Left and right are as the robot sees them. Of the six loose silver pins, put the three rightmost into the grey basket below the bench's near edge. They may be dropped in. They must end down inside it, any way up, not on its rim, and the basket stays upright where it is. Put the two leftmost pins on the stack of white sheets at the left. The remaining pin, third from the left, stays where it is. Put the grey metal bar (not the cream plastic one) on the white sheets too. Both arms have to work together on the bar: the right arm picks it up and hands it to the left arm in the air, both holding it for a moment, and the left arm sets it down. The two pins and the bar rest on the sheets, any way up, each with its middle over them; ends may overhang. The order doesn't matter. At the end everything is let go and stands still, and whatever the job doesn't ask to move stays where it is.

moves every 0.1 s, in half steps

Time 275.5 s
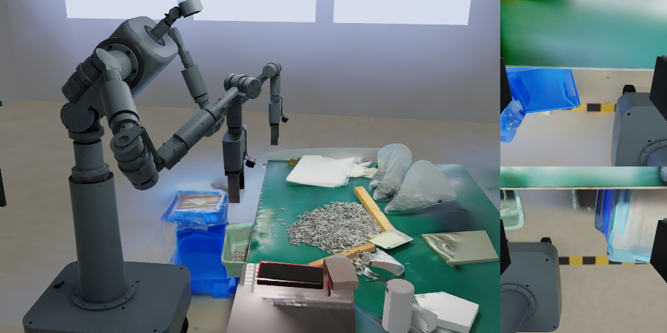C520 R489649596502600501488502401088e436609536 L526672799501600503491503400087e462652809

L500502482500502500472
L502500464500504500472
L502508427500506500487
L503512397500508500500
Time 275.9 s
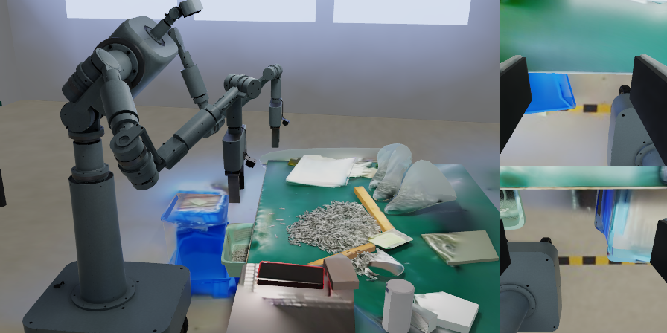C520 R489649596502600501488502401088e436609536 L526674788500600503490503401061e462652803

L502514381498508500500
L503514375498508500500
L503516373500510500500
L503514373500510500500
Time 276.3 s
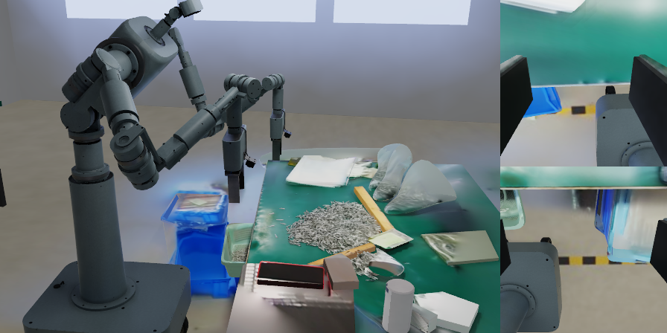C520 R489649596502600501488502401088e436609536 L526679762500600502485502401061e462651789

L501514375498510500500
L501514375498510500500
L501514375500508500500e521476456
L503514377500508500500e528470461
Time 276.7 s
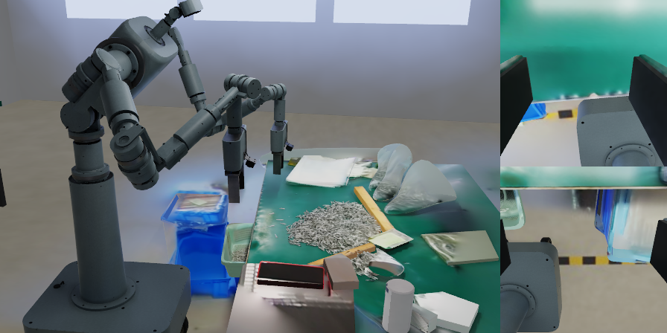C520 R489649596502600501488502401088e436609536 L527684734499600501480501402061e464647776

L503516379500510500500
L503516377500510500500
L502522385500508500500
L503526393500506500500e528460459
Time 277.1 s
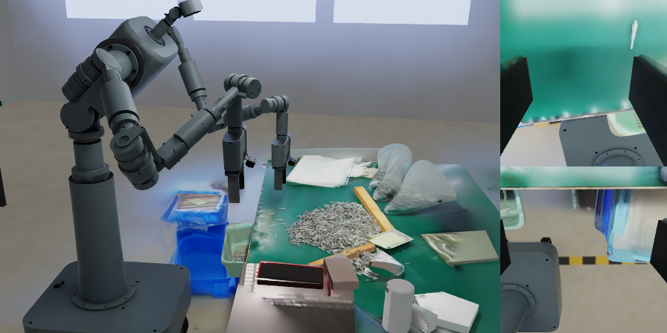C520 R489649596502600501488502401088e436609536 L527690709499600500475500403061e467641765

L502532421500506498500e528468481
L505536451502506498500
L503528474
L502518496
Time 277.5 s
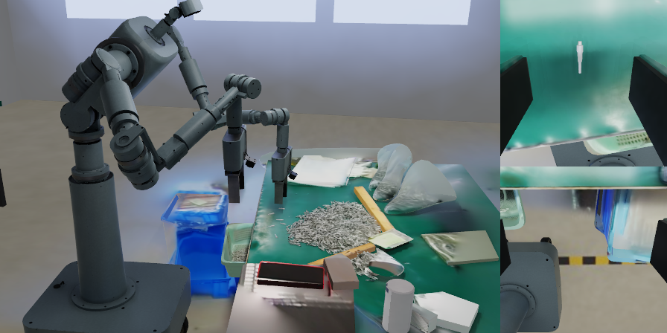C520 R489649596502600501488502401088e436609536 L527697699499600500473499404061e470637761

L504506500
L502498500e513494509
L502494500e513494509
L504492500
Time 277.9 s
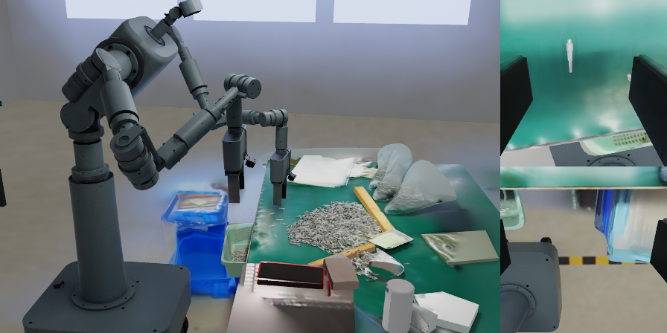C520 R489649596502600501488502401088e436609536 L526698697499600499472499404061e470637762

L504494502
L504494500
L502496500
hold
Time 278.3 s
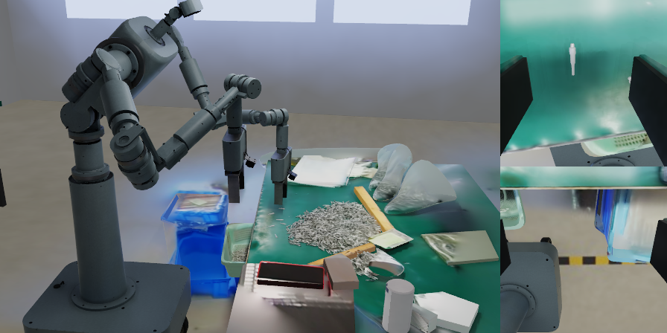C520 R489649596502600501488502401088e436609536 L527697697499600499472499404061e471636762

hold
hold
hold
L502516504500502500461
L505530508500502500461
